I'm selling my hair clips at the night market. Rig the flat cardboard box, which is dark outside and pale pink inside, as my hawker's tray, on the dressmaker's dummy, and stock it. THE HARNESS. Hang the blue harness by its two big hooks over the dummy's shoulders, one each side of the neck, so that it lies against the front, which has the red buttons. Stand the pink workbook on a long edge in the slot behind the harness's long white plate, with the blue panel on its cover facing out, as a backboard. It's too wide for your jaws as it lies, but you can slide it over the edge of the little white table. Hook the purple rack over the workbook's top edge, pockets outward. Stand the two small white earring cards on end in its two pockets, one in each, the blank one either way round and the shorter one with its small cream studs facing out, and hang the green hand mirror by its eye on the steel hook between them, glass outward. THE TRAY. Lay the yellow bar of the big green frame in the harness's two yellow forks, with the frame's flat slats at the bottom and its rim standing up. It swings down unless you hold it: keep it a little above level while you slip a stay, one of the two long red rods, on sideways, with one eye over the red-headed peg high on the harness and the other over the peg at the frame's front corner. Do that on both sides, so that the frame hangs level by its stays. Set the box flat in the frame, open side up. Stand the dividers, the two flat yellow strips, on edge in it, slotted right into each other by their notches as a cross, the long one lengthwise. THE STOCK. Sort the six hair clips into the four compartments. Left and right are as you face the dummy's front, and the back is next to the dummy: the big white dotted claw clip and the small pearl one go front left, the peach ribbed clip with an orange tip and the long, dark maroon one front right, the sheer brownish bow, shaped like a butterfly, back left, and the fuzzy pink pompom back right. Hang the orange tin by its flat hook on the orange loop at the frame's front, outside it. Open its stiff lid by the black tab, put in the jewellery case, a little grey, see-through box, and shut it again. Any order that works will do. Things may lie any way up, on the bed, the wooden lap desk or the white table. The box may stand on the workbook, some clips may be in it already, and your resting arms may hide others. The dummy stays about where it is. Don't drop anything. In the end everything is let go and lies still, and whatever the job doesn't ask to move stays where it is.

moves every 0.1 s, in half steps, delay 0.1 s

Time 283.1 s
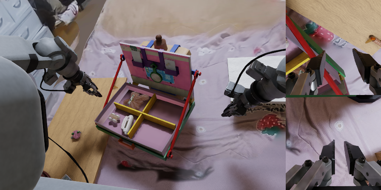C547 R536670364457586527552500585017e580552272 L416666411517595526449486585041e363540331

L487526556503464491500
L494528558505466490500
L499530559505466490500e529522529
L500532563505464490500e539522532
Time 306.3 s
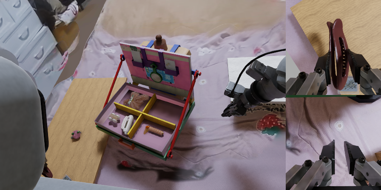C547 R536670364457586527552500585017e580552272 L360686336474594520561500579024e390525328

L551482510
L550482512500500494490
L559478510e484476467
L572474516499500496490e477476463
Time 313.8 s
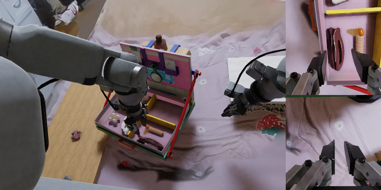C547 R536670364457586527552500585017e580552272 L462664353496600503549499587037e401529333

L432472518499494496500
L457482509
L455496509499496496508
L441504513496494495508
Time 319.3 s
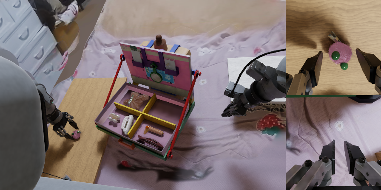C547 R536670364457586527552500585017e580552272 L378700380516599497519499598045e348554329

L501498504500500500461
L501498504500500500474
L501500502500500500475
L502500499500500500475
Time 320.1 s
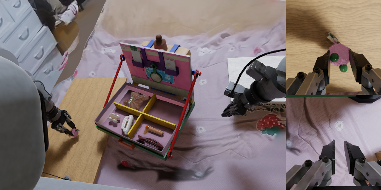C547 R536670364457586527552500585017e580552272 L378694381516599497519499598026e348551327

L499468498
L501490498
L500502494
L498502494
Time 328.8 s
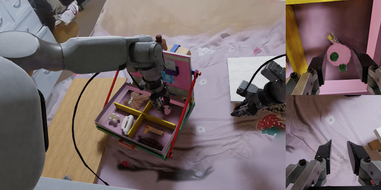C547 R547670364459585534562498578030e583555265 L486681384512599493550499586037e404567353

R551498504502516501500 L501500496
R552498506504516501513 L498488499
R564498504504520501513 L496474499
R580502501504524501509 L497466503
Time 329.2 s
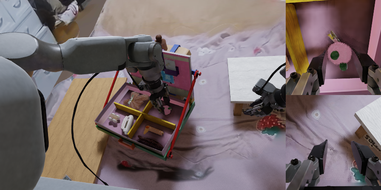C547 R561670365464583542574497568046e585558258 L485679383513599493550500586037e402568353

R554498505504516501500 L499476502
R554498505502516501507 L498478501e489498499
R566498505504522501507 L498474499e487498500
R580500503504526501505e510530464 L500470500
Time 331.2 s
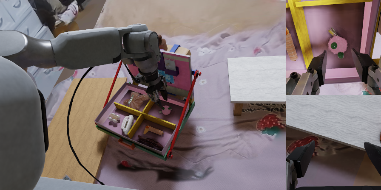C547 R619670368496575566600497509077e590573244 L485671384513599493550500586037e399566353

R556504498502516499500
R550502500502514499500
R557500502502516501500
R558502499502516501500
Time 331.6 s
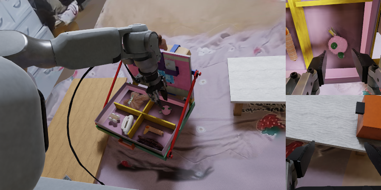C547 R631670368504573568600498496077e590573246 L485671384513599493550500586037e399566353

R548502500502514499500 Le494510502
R531502499502510499500 Le494512502
R523500501502506499500
R525500501500506500500
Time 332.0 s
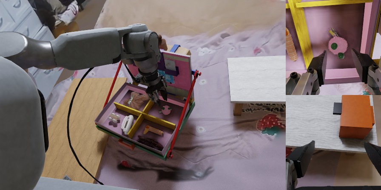C547 R640671369510572569599499487077e590574249 L485671384513599493550500586037e398567353

R523500500500506500500
R519500501500506500500
R518502499500506500500
R517500501502504499500
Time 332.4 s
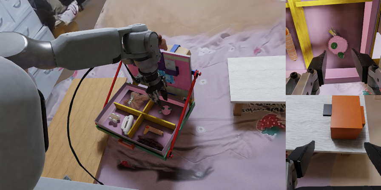C547 R643671369512572569599499484077e590574250 L485671384513599493550500586037e398567353

R516500499502504499500
R514502498
R508500500
hold
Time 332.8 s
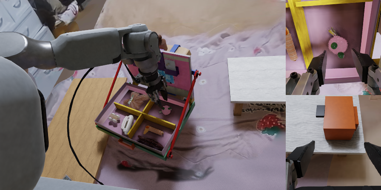C547 R646671369514571569598499481077e590574251 L485671384513599493550500586037e398567353

hold
hold
R503516518501502502500
R505534532
R505542530
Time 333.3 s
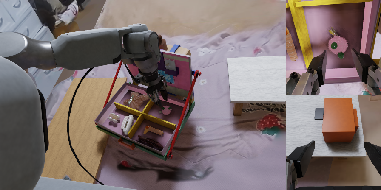C547 R646672372514570570598500481077e590574255 L485671384513599493550500586037e398567353

R508540521
R509532522
R509530522
R508518512499500498460
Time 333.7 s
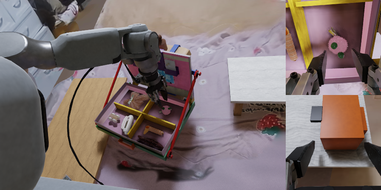C547 R647679377514571569598500481077e588576265 L485671384513599493550500586037e398567353

R506508500498500499460
R504502499500500500460
R500500500500500500460
R499500498500500500460
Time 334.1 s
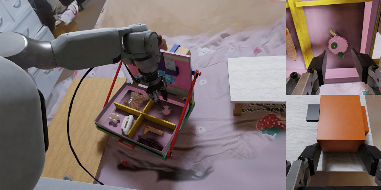C547 R648680378514571569598499481056e588578268 L485671384513599493550500586037e398567353

R499500498500500500460
R502476499
R500454500
R501438504
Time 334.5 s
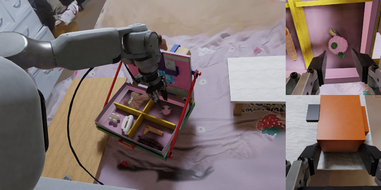C547 R648678378514572568598499481056e588577267 L485671384513599493550500586037e398567353

R499440502
R501464502
R501486502
hold
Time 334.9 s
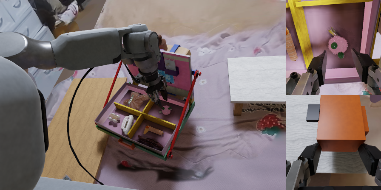C547 R648669378514571569598499481056e588573263 L485671384513599493550500586037e398568353

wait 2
L502494493494498493500
L504488484488494487500
L504484478482488480507
L507482473477484478507
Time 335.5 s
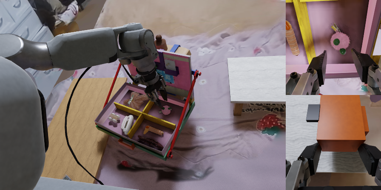C547 R648669378514571569598499481056e588573263 L485669381521597486546503589039e392570353

L507482473477482478511
L508480471479482477507
R469498495502494501490 L507480469479480477508
R440496487506488500490 L505480469477478480505e451512489
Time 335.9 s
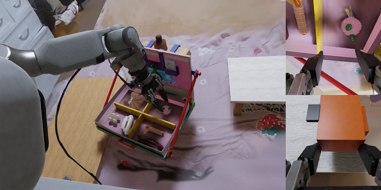C547 R647669378513571569598499482056e589573261 L487665376537590476536510593050e383574352

R425494485509486502490 L505484474480482483507e464504490
R419492488511486503490 L501490481486486489505
R420488490511486503490 L501490483486486489500
R444492494507492504490 L504494486491492492500
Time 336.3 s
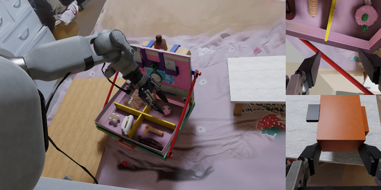C547 R634669374507567574600500491056e590574249 L488661372551581470525519595057e374577350

R446490495507490504490 L502494487489490493507
R436490490509488502490 L505488482487486491507e479496492
R423492485509486502490 L501488483486484489505e474494489
R443490496507490502490 L499496488493492496500
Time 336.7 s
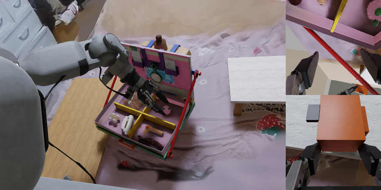C547 R622668371501564577600501498056e590581238 L489659369559574468518526595063e370579349

R444482500509490503490 L499496488491490497500
R437486492511488501490 L504490484488486493500
R422484492514488504490 L503490482485484492500
R448478499511490503490 L502494487490490495500e488490493
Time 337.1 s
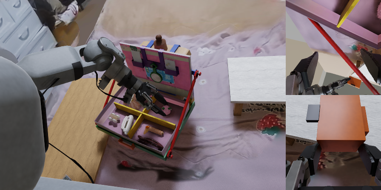C547 R608667368493559581600501507056e587599224 L489657366566568468509534593064e365579347

R448486494507490502490 L502494487490490495507e489482493
R438492487508488500490 L500492487488486495507
R422492483509486503490 L499492482486484494505
R449494488507490502490 L500496485491490497500
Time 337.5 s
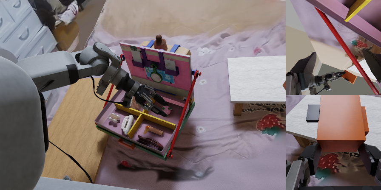C547 R596665366486554583599502515056e584607218 L489654364572562469502542591070e361578345

R449492490506490500490 L504494484491490497500e489488493
R437492485509488502490 L506488484488486495500e486484489
R422492482509486502490 L497492482486484496500
R449496488504490501490 L499494488491490497500
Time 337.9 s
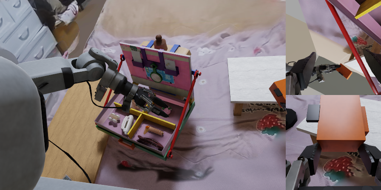C547 R587664364481550584598501522056e581610214 L490652362576558471496549587070e358578343

R447492489507490502490 L502496485489490497500
R439492485509488502490 L506490484486486496500e487488491
R423496481509486502490 L501490481484484496500e484484488
R450494488504490501490 L499496488492490500500
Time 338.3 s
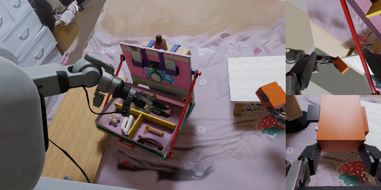C547 R575663361474545585596501529056e578613209 L491650359581553474489557581070e354578341

R448494486504490501490 L499496488489490499500
R439492485508488500490 L502490485485486498500
R423494481509486502490 L501492481483484499500
R448498486505490503490 L504492484489490499500e494488493
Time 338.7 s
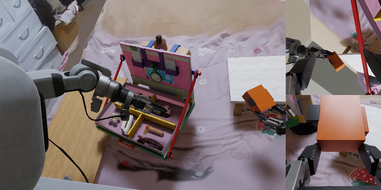C547 R564661359467541585593499537056e576615206 L491649357584550477482565574070e351578339

R446498487505490503490 L502492485489490499500e496484495
R437496483506488500490 L502492485487488500500
R423496479509484502490 L501492481485486498500
R448496486507490502490 L500496487489490499500
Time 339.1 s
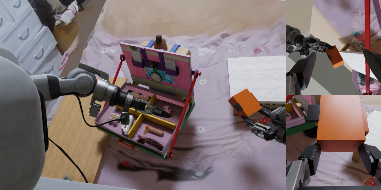C547 R552660356460537584590497544056e574616204 L491647355586546480477572566070e349576337

R450500486504490501490 L500496485487492500500
R437496483506488500490 L502494485485488500500
R423496479507486502490e489514491 L501494483484486501500e491490492
R447498484505490503490e489512493 L502496485490492501500e496488495
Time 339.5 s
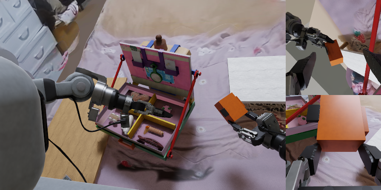C547 R538660352453532582586495551056e573617203 L492645352588543483472579554070e347576335

R448494486507490502490 L499498490494494502500
R437492485509488502490 L500496494492492500500
R423492481509486502490 L500496492490492501500
R450494488506490500490 L500498494494496500500
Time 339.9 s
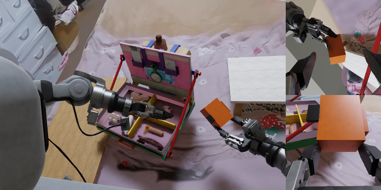C547 R528659350447528580582493557056e571618202 L492644350589543485469581549070e346575335

R453492489507490502490
R446494487507490502490
R444494485504490501490
R455494488504492501490
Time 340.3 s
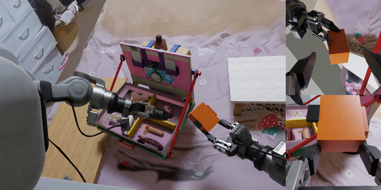C547 R518658347441524577578491562056e571619202 L492643350589543485469582548070e346575334

R471494494504494501490
R477496494502496501490
R477496494504496501490
R477496494504496501490
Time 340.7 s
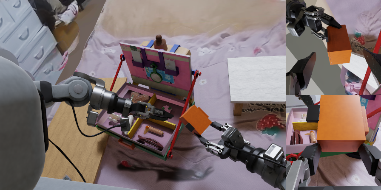C547 R512657346438522575575490565056e571620203 L492644350589543485469582547070e346575334

R482498497502496499490
R484496496
R484496496502496501490
R484498494
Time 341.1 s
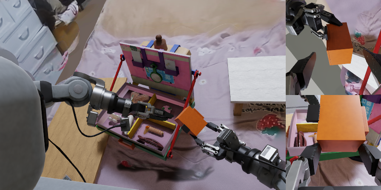C547 R508657345437521574574488566056e571620203 L492644350589543485469582547070e346575334

R489500497
R493500498
R496500499 Le504490501
Le504490501
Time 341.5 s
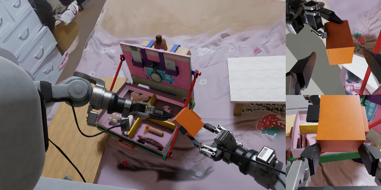C547 R507657345436520574573489567056e571621203 L492644350589543485469582547070e346575334

hold
hold
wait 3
L520510498498500501500
L534520496497500503500
